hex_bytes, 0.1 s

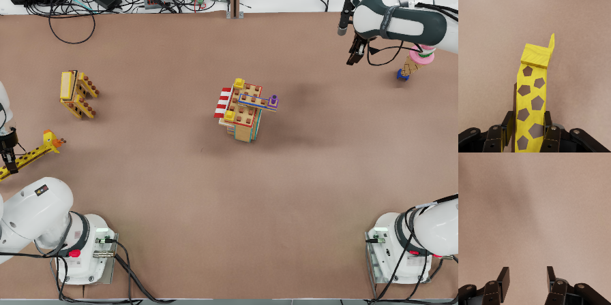R 417 835 669, -1 100 0, 29 0 96, 50. L -782 973 317, -28 86 -43, -56 23 80, 40. Camera 1038, -1 94 35, 100 1 0

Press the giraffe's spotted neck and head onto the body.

80080080080080080073E87387E7138157F77F6FFF
